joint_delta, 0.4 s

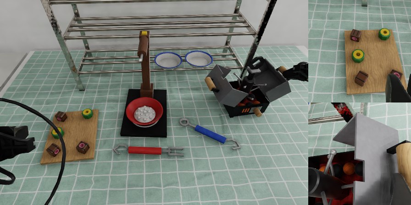R joints -29 115 -83 56 47 -63, 483 -419 136, 68 31 -67, 12 -94 -31, 20. L joints 0 37 -32 -1 35 -2, 228 292 215, 79 0 -61, 0 -100 0, 14. Camera 0 29 528, 69 -2 -72, -3 -100 -1

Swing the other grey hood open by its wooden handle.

R479528486526529484498 L500500500500500500499
